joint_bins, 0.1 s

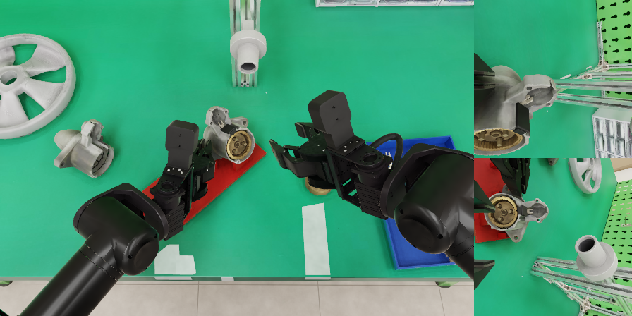R joints -35 -39 46 -106 -60 45 -13, 558 -66 183, 66 51 -55, 61 -79 -1, 54. L joints -21 24 -39 -90 46 31 28, 593 96 82, 84 -19 -51, -22 -98 0, 9. Camera 155 3 885, 46 3 -89, 2 -100 -2

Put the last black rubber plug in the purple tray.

120 141 135 144 136 125 136 89 128 128 128 128 128 128 128 17
